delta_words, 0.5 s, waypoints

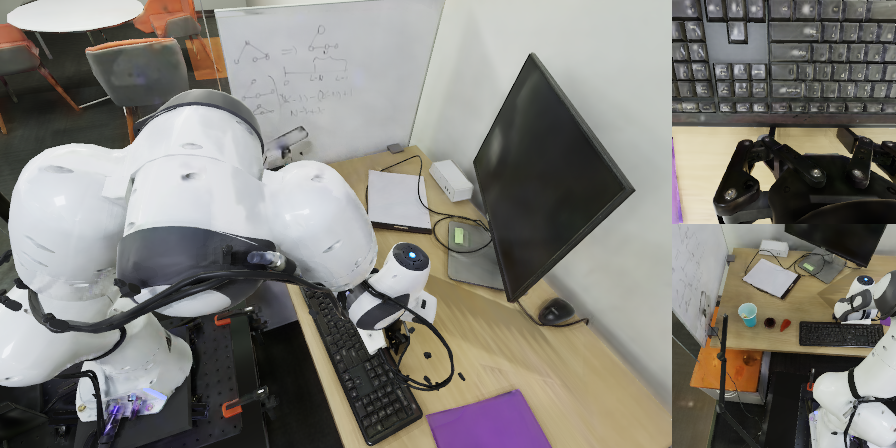R 155 810 350, -1 100 0, -41 0 91, 88. Camera 821, 3 74 67, 100 -4 0

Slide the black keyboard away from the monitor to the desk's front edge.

R right 2 up 2 tipaway 0 open 1
